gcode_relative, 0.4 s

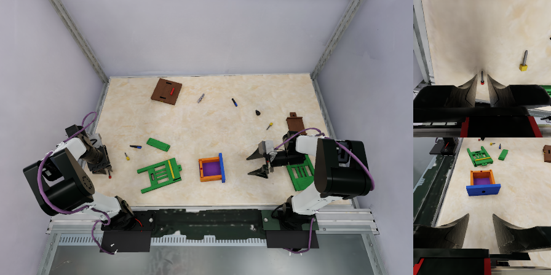R 200 -170 64, 0 96 -29, 100 0 0, 59. L 207 435 16, 17 7 -98, 40 -92 0, 24. Camera -108 -19 862, 48 3 -88, 0 -100 -3

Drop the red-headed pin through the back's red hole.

T1 G91 G1 X0.0 Y0.0 Z0.0 A0.0 B0.0 C0.0 S59.7
T2 G91 G1 X0.4 Y0.7 Z0.3 A-0.2 B-0.3 C0.0 S0.0
